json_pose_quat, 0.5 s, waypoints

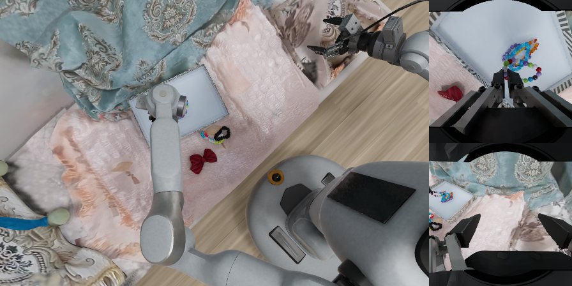R 426 -339 280, 81 20 -55, 25 -97 1, 98. L 580 138 91, 8 -6 -99, 58 -81 10, 8. Camera 318 197 1143, 9 -8 -99, -69 -72 0
{"right": {"position": [0.426, -0.339, 0.280], "rotation": [0.053, -0.873, -0.112, -0.472], "gripper": 0.098}, "left": {"position": [0.580, 0.138, 0.091], "rotation": [0.043, 0.951, 0.306, 0.029], "gripper": 0.008}}

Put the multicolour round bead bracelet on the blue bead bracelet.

{"left": {"position": [0.602, 0.133, 0.072], "rotation": [0.028, 0.950, 0.307, 0.046], "gripper": 0.000}}
